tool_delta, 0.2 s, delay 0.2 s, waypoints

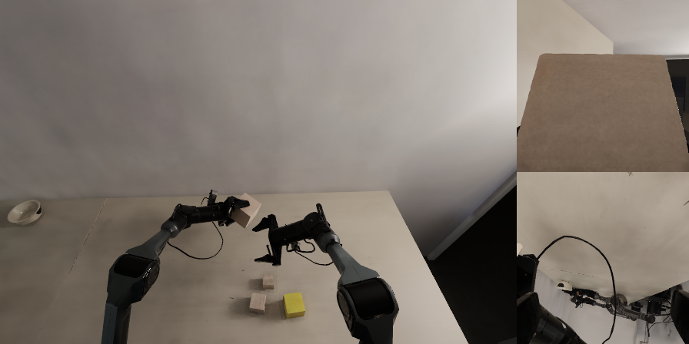R -9 762 412, -78 63 7, 6 18 -98, 99. L -68 770 560, 89 31 34, 33 -95 1, 80. Camera 950, -1 71 70, 100 1 0

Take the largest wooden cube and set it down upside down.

R512553501483517465501 L476494522500488537459
